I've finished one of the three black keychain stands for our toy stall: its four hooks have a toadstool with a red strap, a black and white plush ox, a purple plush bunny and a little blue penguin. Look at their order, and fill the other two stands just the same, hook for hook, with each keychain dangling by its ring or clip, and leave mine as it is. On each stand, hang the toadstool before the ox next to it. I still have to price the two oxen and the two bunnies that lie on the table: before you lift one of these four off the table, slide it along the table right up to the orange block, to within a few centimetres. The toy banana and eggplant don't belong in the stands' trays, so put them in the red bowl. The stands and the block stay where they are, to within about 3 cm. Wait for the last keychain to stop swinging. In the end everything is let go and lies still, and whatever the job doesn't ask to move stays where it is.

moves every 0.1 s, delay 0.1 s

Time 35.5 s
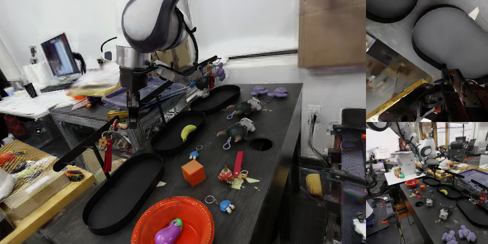C528 R446573390467594492520499402012e570460369

R501523497498504513490
R498520496498501512490
R496515497499500509490
R495513497499500508490
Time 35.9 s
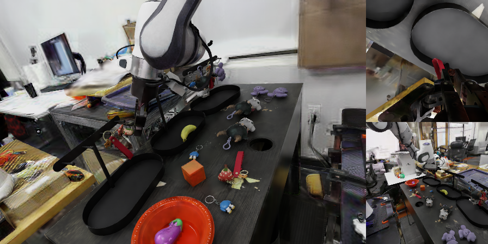C528 R448579390457590492516499401012e571461372

R493511496499500508490
R492511495499500509490
R493512495499500509490
R493513496499500508490
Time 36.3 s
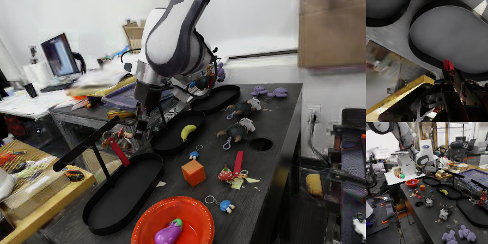C528 R447581389452587491516499401012e571463375

R494512496499500508490
R495509497500500506490
R495507498500500504490
R496504498500500503490
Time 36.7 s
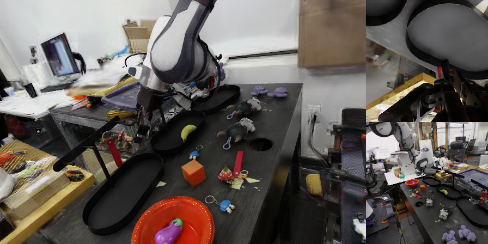C528 R446584388447584491516499401012e571466378

R496503499
R496502499
R496503499
R497503499
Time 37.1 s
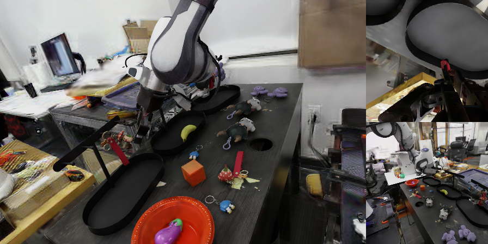C528 R446584388446584491516499401012e571466378

R498503499
R499502500
hold
hold
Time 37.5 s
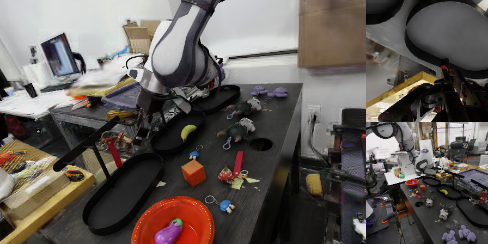C528 R445585388445583491516500401012e570467379

hold
hold
hold
hold
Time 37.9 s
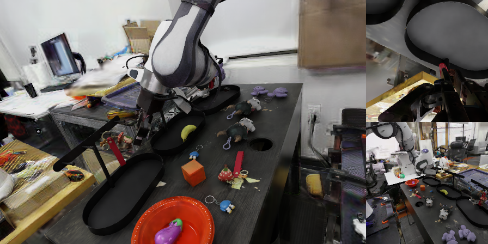C528 R445585388445583491516500401012e570467379

hold
hold
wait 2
R500499500500500500518
R500499500500500500518
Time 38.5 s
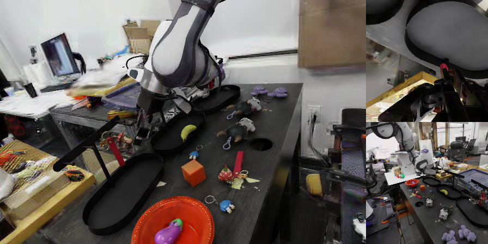C528 R445585388445583491516500401012e570467379

R500499500500500500518
R500499500500500500509
hold
hold
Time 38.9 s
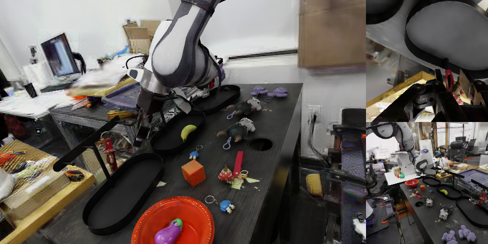C528 R445585388445583490516500401030e570467379

hold
hold
hold
hold
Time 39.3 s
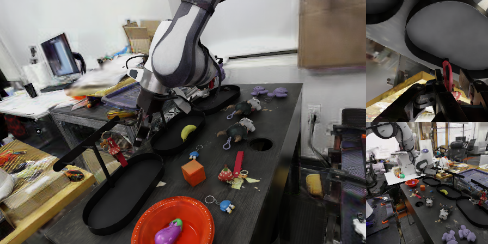C528 R445585388445583490516500401030e570467379

hold
hold
hold
R506492501
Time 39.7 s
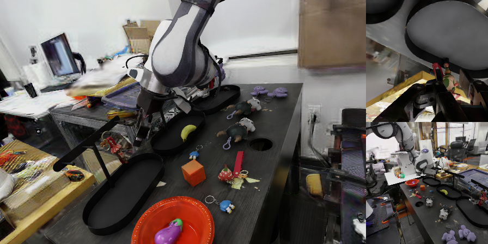C528 R445584388445583491516500401030e570467379

R511484502
R523473504
R535466505
R540474506497506496500
